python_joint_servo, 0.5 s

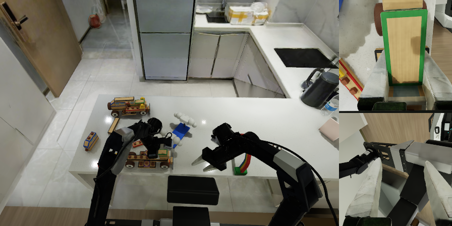R joints 34 103 -84 52 30 49, 233 -72 231, -7 59 -81, -22 -80 -56, 49. L joints -27 126 -95 49 -12 63, 350 122 109, 0 -27 -96, -100 -1 0, 31. Camera -76 50 957, 64 2 -77, 4 -100 1
right.servo_j([0.587, 1.794, -1.459, 0.901, 0.521, 0.855])
right.gripper.move(0.049)
left.servo_j([-0.470, 2.202, -1.654, 0.853, -0.209, 1.093])
left.gripper.move(0.031)

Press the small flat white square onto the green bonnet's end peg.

right.gripper.move(0.050)
left.servo_j([-0.467, 2.220, -1.629, 0.816, -0.217, 1.094])
left.gripper.move(0.000)
